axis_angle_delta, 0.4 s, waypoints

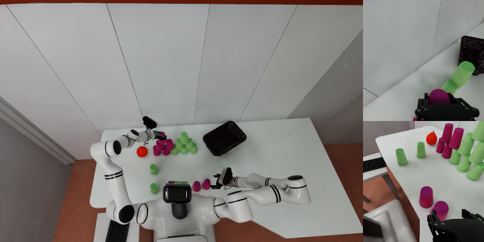R 211 -213 138, 29 53 -80, 87 -49 0, 61. L 494 98 273, 46 -39 -80, -65 -76 0, 45. Camera -153 -14 1431, 54 -2 -84, -6 -100 -2

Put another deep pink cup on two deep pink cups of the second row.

right position: -0.2 0.2 -1.1; rotation: 0.10 0.71 -0.70 0.5; gripper: 6.2
left position: 0.2 -0.3 -1.1; rotation: -0.76 0.37 0.53 0.4; gripper: 3.4
